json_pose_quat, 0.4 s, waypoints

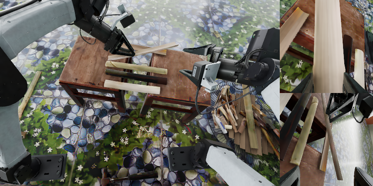R 279 -223 365, 52 76 -40, 59 1 81, 64. L 366 -56 312, -24 -81 -54, -86 -8 51, 35. Camera 29 -47 714, 39 -8 -92, -6 -100 6
{"right": {"position": [0.279, -0.223, 0.365], "rotation": [0.028, 0.438, 0.711, 0.549], "gripper": 0.064}, "left": {"position": [0.366, -0.056, 0.312], "rotation": [0.456, 0.719, -0.502, 0.150], "gripper": 0.035}}

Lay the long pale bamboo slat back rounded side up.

{"right": {"position": [0.295, -0.209, 0.375], "rotation": [0.087, 0.324, 0.714, 0.614], "gripper": 0.065}, "left": {"position": [0.344, -0.055, 0.361], "rotation": [0.571, 0.733, -0.350, 0.115], "gripper": 0.024}}
